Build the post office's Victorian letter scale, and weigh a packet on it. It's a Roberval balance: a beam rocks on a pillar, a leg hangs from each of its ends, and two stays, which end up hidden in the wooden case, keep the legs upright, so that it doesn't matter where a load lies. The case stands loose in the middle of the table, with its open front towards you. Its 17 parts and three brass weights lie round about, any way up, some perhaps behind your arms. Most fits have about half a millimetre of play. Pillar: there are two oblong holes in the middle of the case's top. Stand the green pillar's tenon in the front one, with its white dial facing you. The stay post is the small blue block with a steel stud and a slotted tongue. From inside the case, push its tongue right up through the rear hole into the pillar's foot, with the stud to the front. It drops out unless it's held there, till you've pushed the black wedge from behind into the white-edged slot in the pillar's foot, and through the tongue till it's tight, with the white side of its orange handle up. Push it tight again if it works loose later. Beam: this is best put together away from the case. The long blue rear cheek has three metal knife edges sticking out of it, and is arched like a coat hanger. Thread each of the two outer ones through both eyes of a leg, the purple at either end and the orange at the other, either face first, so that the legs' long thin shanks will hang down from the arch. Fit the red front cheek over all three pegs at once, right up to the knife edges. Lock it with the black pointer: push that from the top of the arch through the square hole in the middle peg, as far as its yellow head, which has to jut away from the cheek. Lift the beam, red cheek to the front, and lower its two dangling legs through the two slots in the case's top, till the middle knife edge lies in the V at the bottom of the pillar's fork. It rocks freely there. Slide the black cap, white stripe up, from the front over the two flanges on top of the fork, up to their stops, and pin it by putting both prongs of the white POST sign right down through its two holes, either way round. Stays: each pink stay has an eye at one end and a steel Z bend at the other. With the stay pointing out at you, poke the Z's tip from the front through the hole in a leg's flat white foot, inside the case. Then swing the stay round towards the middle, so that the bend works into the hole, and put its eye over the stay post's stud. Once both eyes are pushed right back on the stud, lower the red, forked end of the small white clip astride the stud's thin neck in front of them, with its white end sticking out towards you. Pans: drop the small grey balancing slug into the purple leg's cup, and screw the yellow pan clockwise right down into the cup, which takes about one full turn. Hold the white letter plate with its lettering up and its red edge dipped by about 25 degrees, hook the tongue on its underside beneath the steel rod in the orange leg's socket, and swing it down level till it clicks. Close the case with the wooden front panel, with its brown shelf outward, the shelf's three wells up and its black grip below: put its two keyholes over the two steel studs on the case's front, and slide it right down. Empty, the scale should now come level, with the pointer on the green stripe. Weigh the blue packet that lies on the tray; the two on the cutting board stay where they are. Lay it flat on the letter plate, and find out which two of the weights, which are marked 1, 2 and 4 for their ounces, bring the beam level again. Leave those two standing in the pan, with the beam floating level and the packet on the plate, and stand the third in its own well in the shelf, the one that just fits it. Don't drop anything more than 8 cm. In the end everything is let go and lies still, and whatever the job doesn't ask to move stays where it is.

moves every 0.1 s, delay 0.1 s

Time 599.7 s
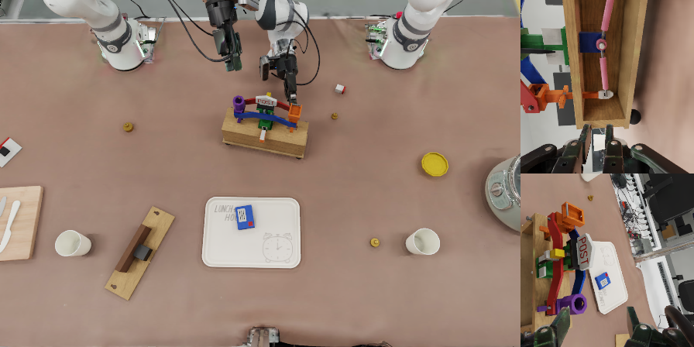C569 R481685397519556420477423441060e369591476 L529739400515513402496599512016e572630505

L571491508510476514500
L572492506511473515500
L573493502512471515500
L574495498513469516500
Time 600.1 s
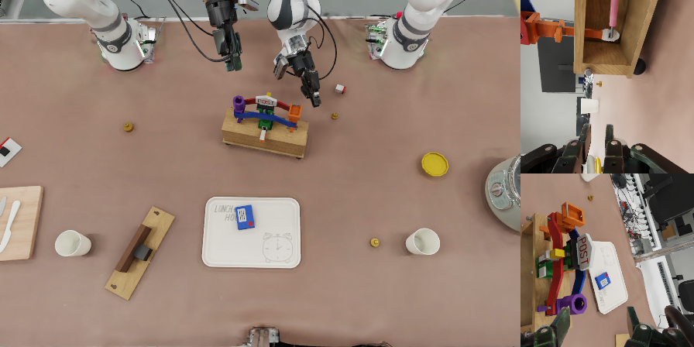C569 R481685397519556420477423441060e369591476 L549738401534524409483597519016e577620500

R507506504502499498500 L575496492513469516500
R514512508503499495500 L575498488514468517500
R527523515505497491500 L574500482514469517500
R539531519507496487500 L573502478514468518500e540462437
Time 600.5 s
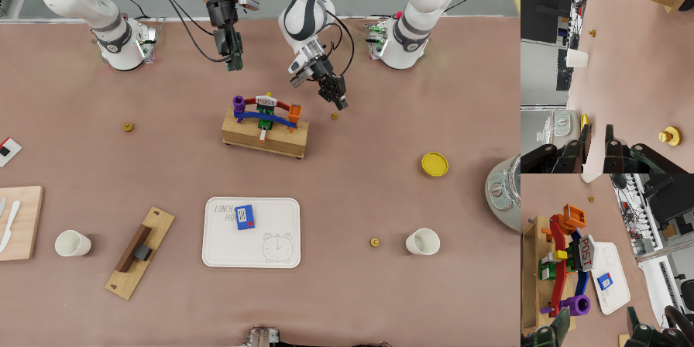C569 R482686398520557420474425440060e370591475 L570737397555538426466591522016e583609486

R551540524509495484500 L571503472514469518500
R559547527511494482500 L568503467514469517500
R564551529512493481500 L564503462514471516500
R567553531512493480500 L560503458513472515500
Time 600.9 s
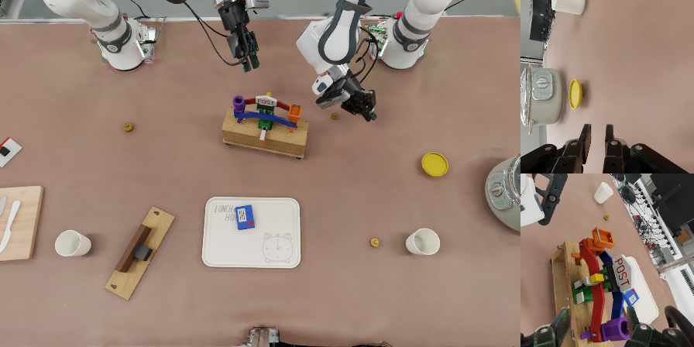C569 R495696406533558426464435433060e379592470 L593737386567556451446582519016e591601470

R568554531513493480500 L553502456511474514500
R568554533513493480500 L547500453509476512500
R568553534513493480500 L538497453507480510500
R568553535513493480500 L533495452505483508500
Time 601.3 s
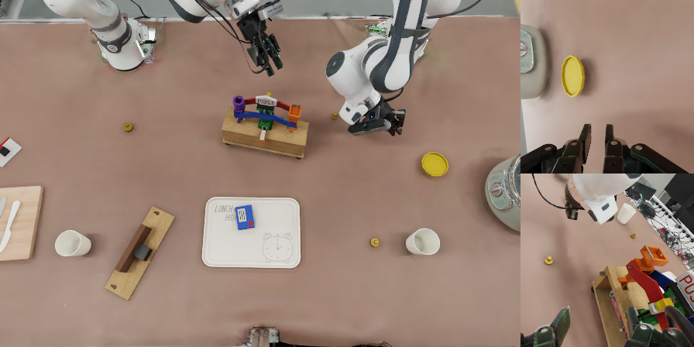C569 R516713416552557436455455423060e398598460 L613739373567572483429569512016e597599455

R567553535513493479500 L526495457503487505500
R567552535512494479500 L522497461502489503500
R564551533512494480500 L516498468501492500500
R561549532511494482500 L512499473501494498500
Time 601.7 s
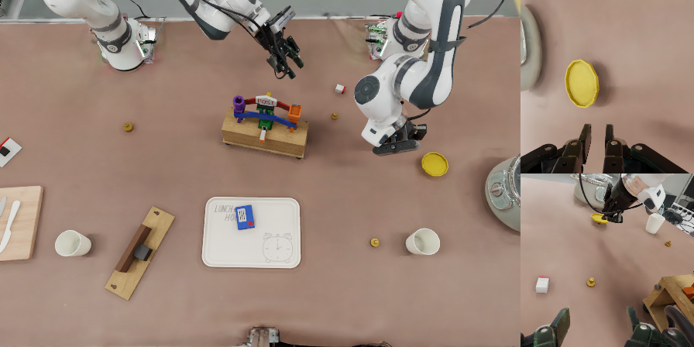C569 R532726425566551445451474417060e412606453 L621738365562578495422563506016e598600448

R554545528510494484500 L506499480500497497500
R549540525508494486500 L503499485499499496500
R541533521506495488500 L500499489499500496500
R534528519505495490500 L499499490499500497500
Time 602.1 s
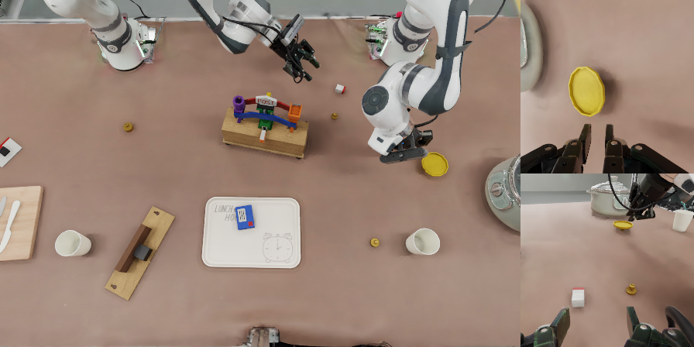C569 R547738433576544453451492413060e425619448 L623739361562578498422562504016e597602445

R526520515504496492500 L500498490499499497500
R520515513503496494500 L500498490499499497500
R513509509501496496500e507515492 L501498490499499497500
R507505506500496498500e503509493 L501498490499499497500
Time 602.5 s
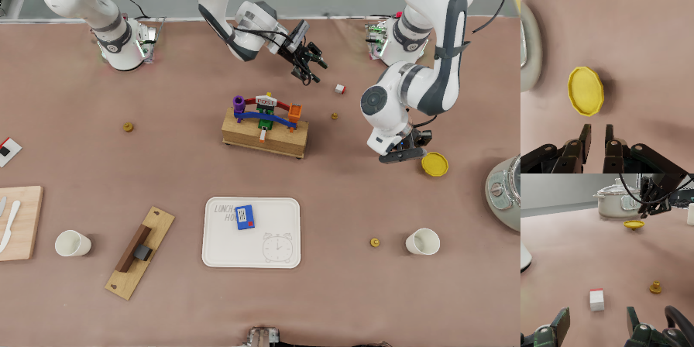C569 R555745436581540456452500412060e431628445 L622739361562578498422562505016e596602445

R503503504499497499500 L501498490499499497500
R500502501 L501497490499499497500
R499502501499497501500 L501497490499500497500
R498502501499497501500 L501497490499500497500
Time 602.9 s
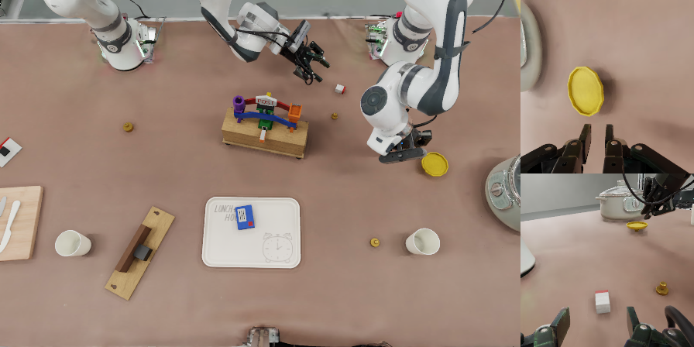C569 R557745437582538456452502412060e432629445 L622739361562578498422562504016e596602445

R498503501499497501500 L501498490499500497500
R498503501499497501500 L501498490499500497500
R498503501499497501500 L501498490499500497500
R498503502499497501500 L501498490499500497500
R498503502499497501500 L501498490499500497500
R497503501499497501500 L501498491499499497500
R497504502499497501500 L501498494
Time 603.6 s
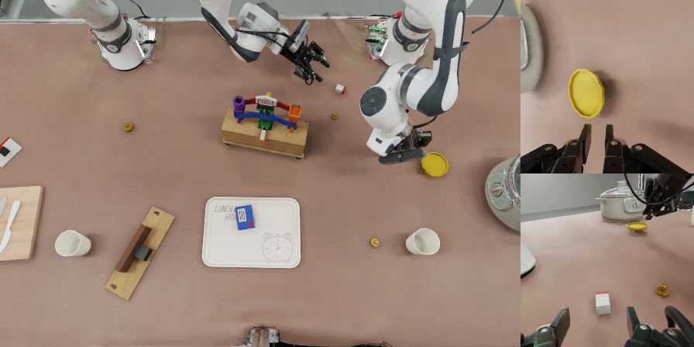C569 R557745437582538457453501412060e432629444 L622739360563578497422563504016e595603445

R497504502 L502499497
R497504502 L501499500
R497503502 L501498501
R497503502 L501498501
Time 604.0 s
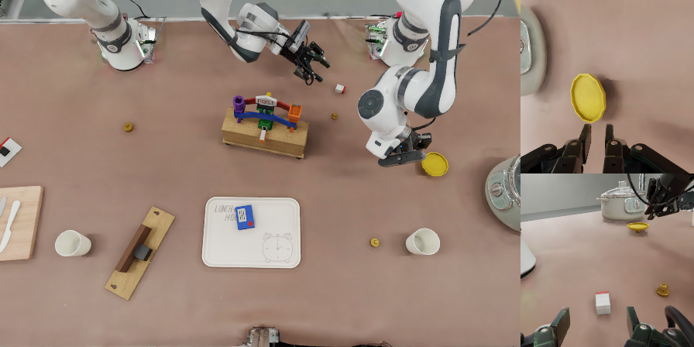C569 R557745437582538457453501412060e432630444 L623739359564577496423564504016e593604445

R497503501 L501498501
R497503501 L501498501
R497503502 L500498501
R497502502 L500498501
R497502502 L500498502
R497502501 L500498502
R497502501 L500498502
R497502501 L500498502
